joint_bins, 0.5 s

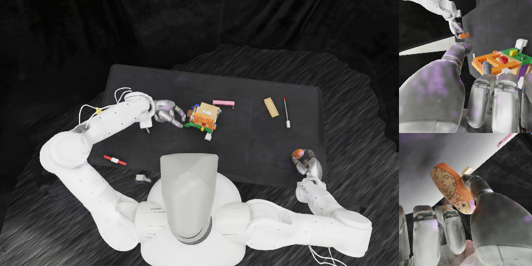R joints -48 -83 77 92 -30 -46 28, 313 -506 63, 65 39 -65, -49 87 4, 32, tips -45 -77 198, -46 -121 201, -24 -78 98, -3 -82 92, 18 -87 80. L joints 132 -34 -63 99 -7 24 2, 403 65 268, -54 -63 -56, 77 -10 -64, 36, tips -47 71 198, -46 115 198, -25 75 101, -5 78 96, 15 80 86. Camera 42 -27 1288, 30 1 -96, 2 -100 -1

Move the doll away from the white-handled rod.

108 141 156 127 109 137 118 0 128 128 128 128 128 128 128 128 128 128 128 128 128 128 128 128 128 128 128 128 128 128 103 128 128 128 128 128 128 128 128 128 128 128 128 128 128 128
